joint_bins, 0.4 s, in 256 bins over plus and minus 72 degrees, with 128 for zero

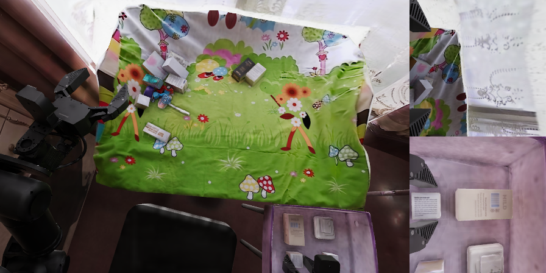R joints -51 -115 119 -137 -72 8 -19, 136 -414 49, 30 5 -95, 18 -98 1, 52. L joints 6 9 13 -155 13 69 -9, 487 237 351, 96 -13 -26, -14 -99 -2, 108. Camera 243 -72 856, 27 6 -96, 25 -97 1

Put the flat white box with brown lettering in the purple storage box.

131 111 113 115 124 139 135 147 128 128 128 128 128 128 128 255
